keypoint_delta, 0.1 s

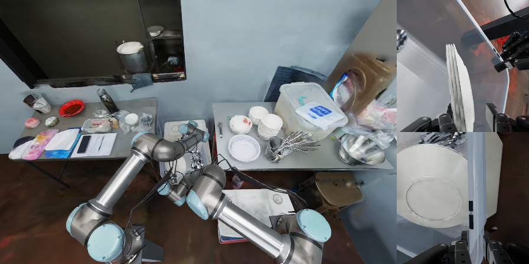R -253 1251 543, -10 81 57, 14 58 -80, 22. L -189 1209 709, -45 72 -53, -54 -69 -48, 47. Camera 971, -1 78 62, 100 1 0

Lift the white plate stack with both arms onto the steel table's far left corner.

R500500500503513482497487518 L499504504521507497493485487
